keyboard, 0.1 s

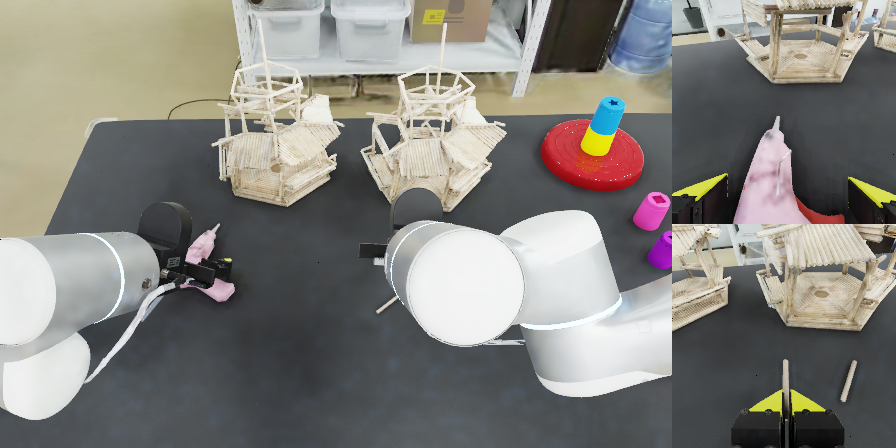R 82 644 529, -6 70 71, 100 9 -1, 3. L -223 673 534, 25 71 66, 94 0 -35, 85. Camera 690, -1 74 67, 100 2 0

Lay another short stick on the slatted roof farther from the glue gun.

R> d5 r12 w6 i1 j4 x3
